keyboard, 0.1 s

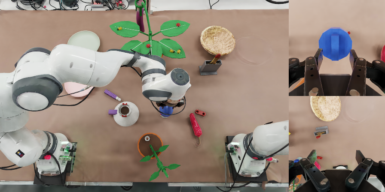R 537 535 616, 2 100 -7, 100 -3 -9, 85. L 119 916 276, -1 100 0, 100 1 0, 48. Camera 1053, -1 94 35, 100 1 0

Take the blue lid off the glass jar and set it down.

L> f4 x1
